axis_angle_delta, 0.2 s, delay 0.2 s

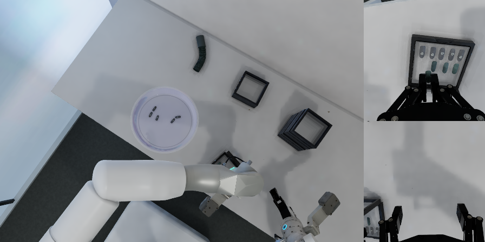R 469 -225 98, 36 12 -93, -30 -92 -24, 72. L 449 -53 52, 0 0 -100, 15 99 0, 6. Camera 397 95 1158, 11 7 -99, 53 -85 0

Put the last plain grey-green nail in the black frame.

right position: 0.0 0.0 0.0; rotation: -0.94 -0.28 0.18 0.1
left position: 0.0 -0.9 -1.0; rotation: -0.04 -0.01 -1.00 4.2; gripper: 0.5
